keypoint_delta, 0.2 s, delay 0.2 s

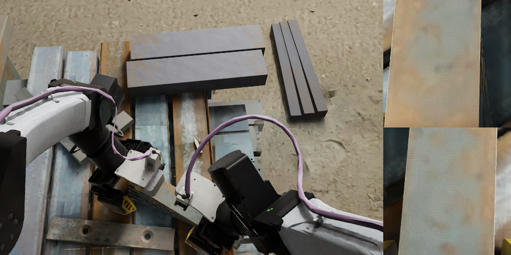R 21 722 228, -48 84 25, 46 0 89, 62. L -94 722 286, 47 84 -27, -48 -1 -88, 73. Camera 735, 0 86 50, 100 0 0

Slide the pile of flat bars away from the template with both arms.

R500504500506503501502504493 L499504501499501504494502497
